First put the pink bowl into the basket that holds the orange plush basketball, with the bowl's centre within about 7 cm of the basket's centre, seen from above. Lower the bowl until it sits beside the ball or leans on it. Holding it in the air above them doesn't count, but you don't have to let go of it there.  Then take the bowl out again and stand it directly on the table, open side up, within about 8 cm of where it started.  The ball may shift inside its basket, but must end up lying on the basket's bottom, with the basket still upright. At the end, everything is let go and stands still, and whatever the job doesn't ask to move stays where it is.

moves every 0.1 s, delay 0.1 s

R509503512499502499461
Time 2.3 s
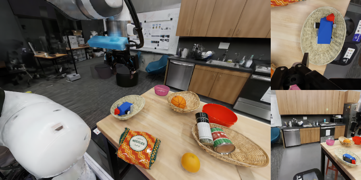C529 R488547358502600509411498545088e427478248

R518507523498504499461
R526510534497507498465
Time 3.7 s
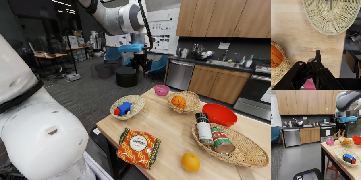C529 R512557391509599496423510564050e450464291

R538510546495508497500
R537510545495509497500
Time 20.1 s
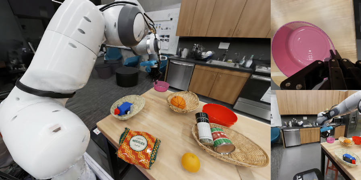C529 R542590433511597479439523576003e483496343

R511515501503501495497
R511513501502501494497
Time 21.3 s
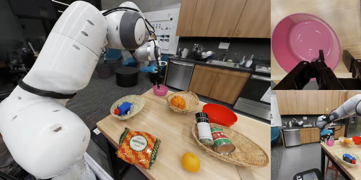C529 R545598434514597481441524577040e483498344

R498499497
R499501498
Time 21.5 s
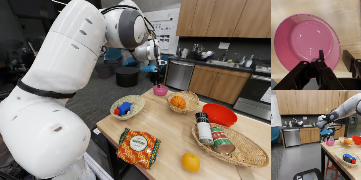C529 R545597433515597481441524577040e483497344

hold
R498485503
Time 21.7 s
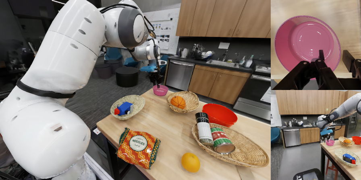C529 R545597433515597481441524577040e483497343

R496468507
R495449508500500500540
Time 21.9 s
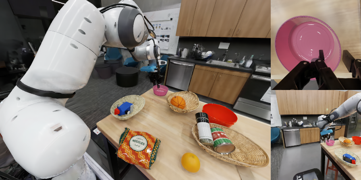C529 R545596433515597481441524577040e482496343

R495436506499500500540
R496427503498501501540
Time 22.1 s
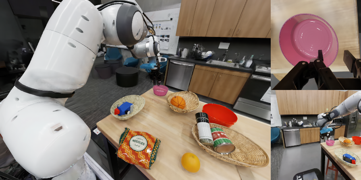C529 R544590434516597482441524577048e481495342

R497424501498500502535
R498446501498500503525
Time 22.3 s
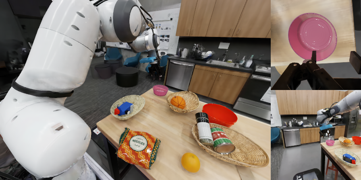C529 R544579435517597482442525578068e480492341

R498470501498499503516
R497491502498499504506
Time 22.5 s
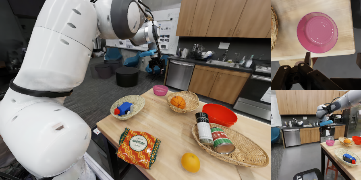C529 R544569435518597482443525578086e479491340

R497502502498498504500
R497504502498498504500
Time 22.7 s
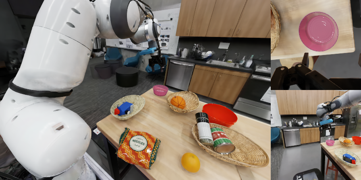C529 R544567434518597482444525579088e479490339

R497503503498498504500
R498502504499499504500
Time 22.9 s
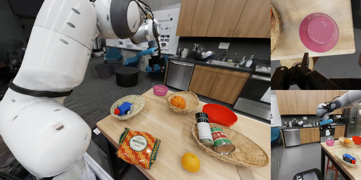C529 R544568434518597481443526578088e479491340

R499500506500499503500
R500498505
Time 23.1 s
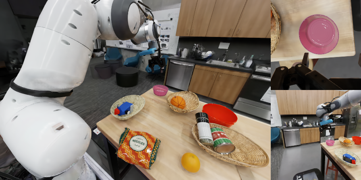C529 R543569434516597480442526577088e479492340

R500498504
R500498502
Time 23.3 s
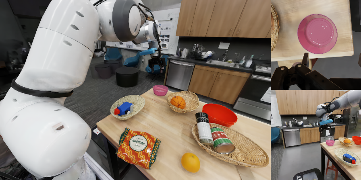C529 R543568435515597480441525577088e480493341

hold
hold
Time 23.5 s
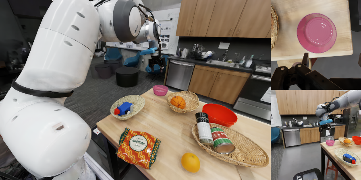C529 R543568435515597481441525577088e480493341

hold
hold
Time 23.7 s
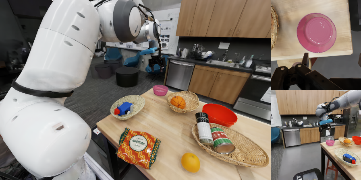C529 R543568435515597481441525577088e480493341

hold
hold
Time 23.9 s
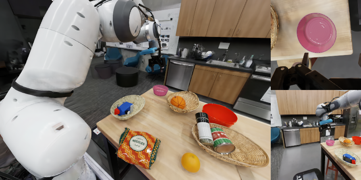C529 R543568435515597481441525577088e480493341

hold
hold
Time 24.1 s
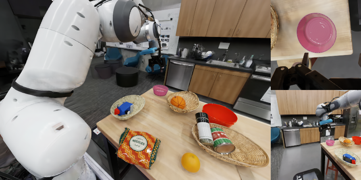C529 R543568435515597481441525577088e480493341

hold
hold
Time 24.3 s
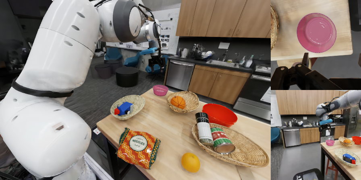C529 R543568435515597481441525577088e480493341

hold
hold
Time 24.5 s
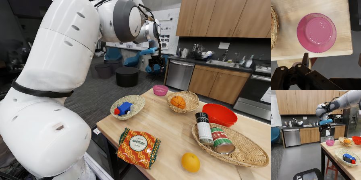C529 R543568435515597481441525577088e480493341

hold
hold
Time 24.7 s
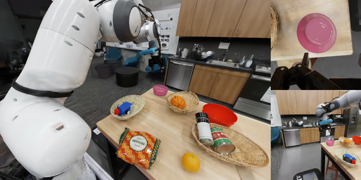C529 R543568435515597481441525577088e480493341

done
